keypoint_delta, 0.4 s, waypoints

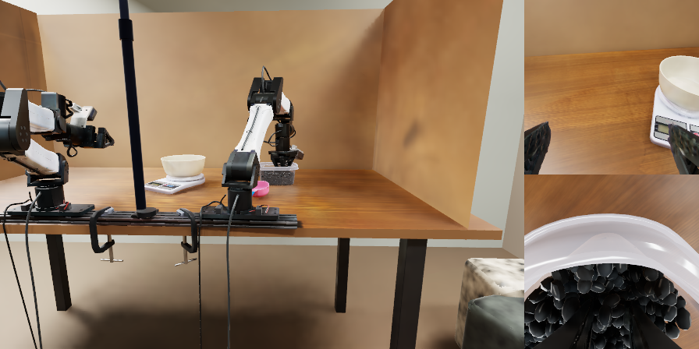R 82 248 1220, 3 100 -4, 69 -5 -72, 20. L -547 105 1054, 23 27 94, 97 0 -24, 95. Camera 290, 0 20 98, 100 0 0

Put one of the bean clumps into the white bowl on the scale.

R477397496506497520503502530 L500500500504500499496500501
